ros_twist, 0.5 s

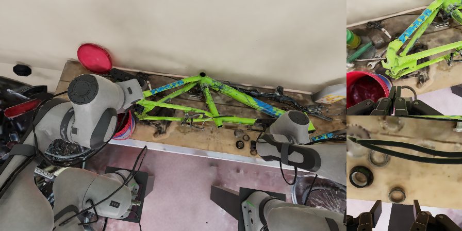R 276 -321 55, -21 -3 -98, 14 -99 0, 55. L 331 295 316, 26 -7 -96, -26 -97 0, 5. Camera 103 100 1007, 29 4 -96, 15 -99 0

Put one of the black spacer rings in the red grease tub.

right_twist: {linear: {x: 0.000, y: 0.000, z: 0.000}, angular: {x: 0.00, y: 0.00, z: 0.00}}
right_gripper: {position: 0.055}
left_twist: {linear: {x: -0.055, y: 0.168, z: -0.132}, angular: {x: 0.08, y: 0.33, z: -0.09}}
left_gripper: {position: 0.000}
